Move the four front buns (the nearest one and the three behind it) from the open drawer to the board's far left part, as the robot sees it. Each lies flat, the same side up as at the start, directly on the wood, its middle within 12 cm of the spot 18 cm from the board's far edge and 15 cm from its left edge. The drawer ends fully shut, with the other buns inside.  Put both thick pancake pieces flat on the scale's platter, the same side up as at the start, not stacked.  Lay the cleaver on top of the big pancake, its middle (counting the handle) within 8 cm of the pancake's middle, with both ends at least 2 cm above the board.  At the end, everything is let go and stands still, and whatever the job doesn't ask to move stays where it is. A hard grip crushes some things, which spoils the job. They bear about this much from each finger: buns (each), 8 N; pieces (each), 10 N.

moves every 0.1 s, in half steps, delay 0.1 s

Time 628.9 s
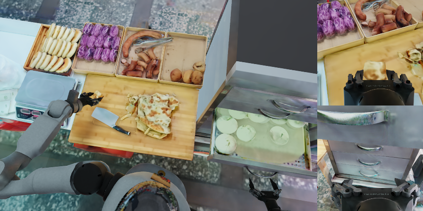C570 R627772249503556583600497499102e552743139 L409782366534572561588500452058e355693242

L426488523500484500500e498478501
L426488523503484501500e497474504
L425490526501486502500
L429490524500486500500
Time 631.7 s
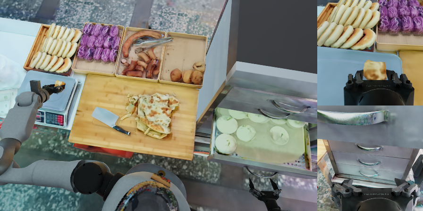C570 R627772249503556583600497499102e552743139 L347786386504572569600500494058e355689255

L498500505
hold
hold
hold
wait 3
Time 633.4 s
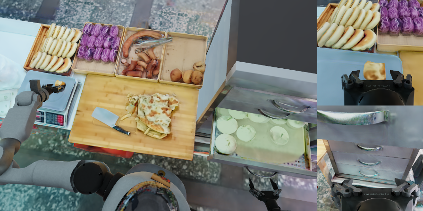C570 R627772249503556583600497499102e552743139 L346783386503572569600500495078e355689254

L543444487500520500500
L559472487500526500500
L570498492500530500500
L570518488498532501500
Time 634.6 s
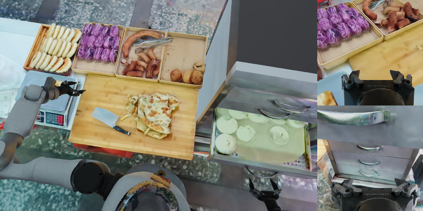C570 R627772249503556583600497499102e552743139 L384782379546572552576500434078e356688261

L567516494500536500500
L565518490500536500500
L562520490498538501500
L562522490498538501500
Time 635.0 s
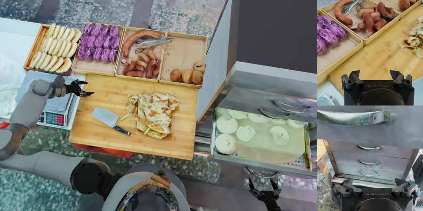C570 R627772249503556583600497499102e552743139 L399784378559571539555500417078e358687271

L561522491499536503500
L561520488499536503500
L564520489498538501500
L562520490498536501500
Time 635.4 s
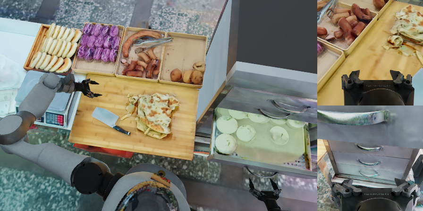C570 R627772249503556583600497499102e552743139 L413788376567571522530500405078e363685284

L561522491499536503500
L561520488498536501500
L562518490498534501500
L559520492499532503500
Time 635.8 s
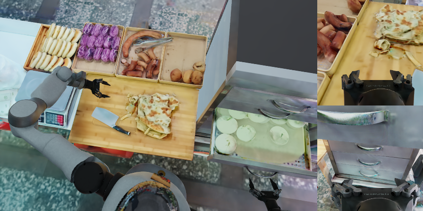C570 R627772249503556583600497499102e552743139 L426791374570571503504500400078e371684299

L562520490500534500500e560492570
L565520490500534500500e566492569
L553520493499530503500
L532512497499518503500
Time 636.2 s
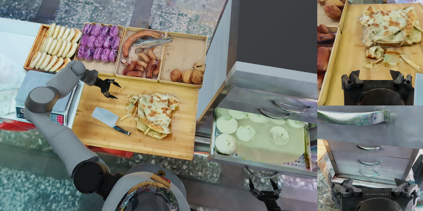C570 R627772249503556583600497499102e552743139 L440794372569571486480501402078e382683312

L524514494499510503500
L523512492500508500500
L528512490500510500500
L523510492500508500500e523496517
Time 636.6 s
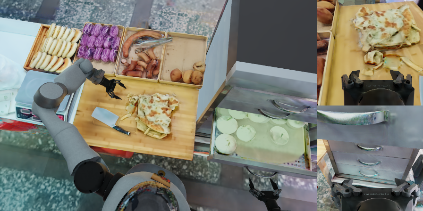C570 R627772249503556583600497499102e552743139 L446796371567572480472500404078e388683317

L520508494e522494516
L512506496499504503500
L509506495
L512504496500504500500
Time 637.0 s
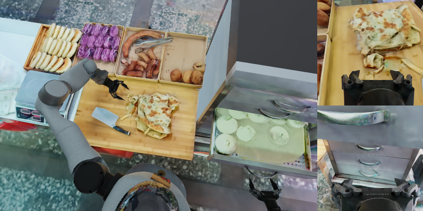C570 R627772249503556583600497499102e552743139 L450798370566572478468500405078e392683320

L509506495
L511506494498504501500
L509506495
L506502499
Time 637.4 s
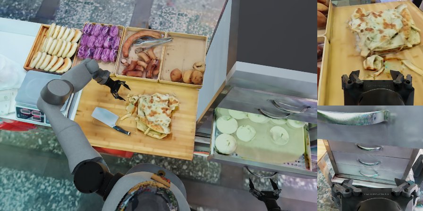C570 R627772249503556583600497499102e552743139 L452799370565572476466500406078e393683321

hold
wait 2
L517508493
L532514488
L527512486
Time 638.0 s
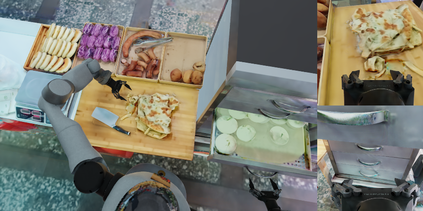C570 R627772249503556583600497499102e552743139 L454799370565572477466500406078e394683322

L517518489
L512524493
L514524493
L512518496
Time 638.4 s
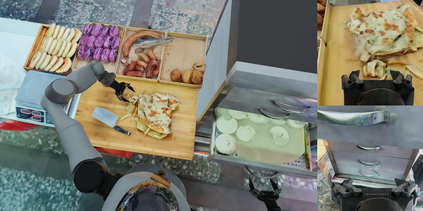C570 R627772249503556583600497499102e552743139 L458803368565572476466500406078e396684323

L510514497
L508510498
L508510498
L508510498e516498509
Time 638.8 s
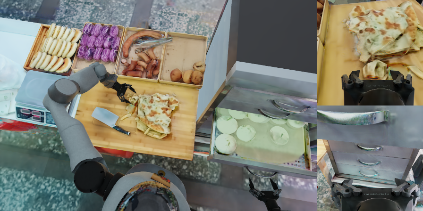C570 R627772249503556583600497499102e552743139 L460806367565572476466500406078e398685324

L508510498e516496509
L504510498
L500506500500500500480
L499502498500502500480
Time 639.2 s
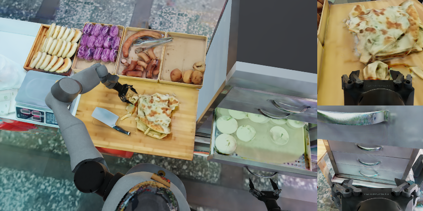C570 R627772249503556583600497499102e552743139 L462807367565572476466500406076e400685325

L497500499500500500485
hold
hold
hold
L498500501500500500507
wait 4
L499482498
L500464500
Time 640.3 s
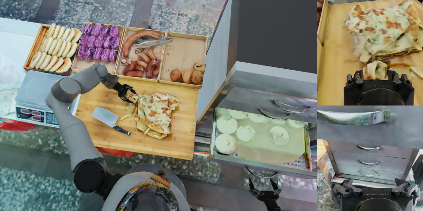C570 R627772249503556583600497499102e552743139 L461807367565572476466500406062e400685325

L500446500
L499438498
L487426498
L478416496
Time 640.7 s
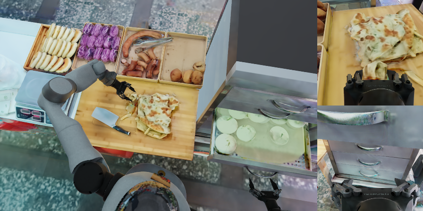C570 R627772249503556583600497499102e552743139 L460796367565572476466500406062e395680322

L486448499
L499484498
L502502495
hold
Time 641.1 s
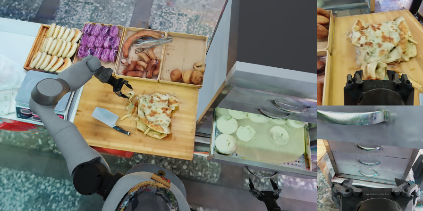C570 R627772249503556583600497499102e552743139 L458787367566572476466500406062e389676318

hold
L478498498500494500500
L456494498500486500500
L436492498500478500500
L433490497500474500500
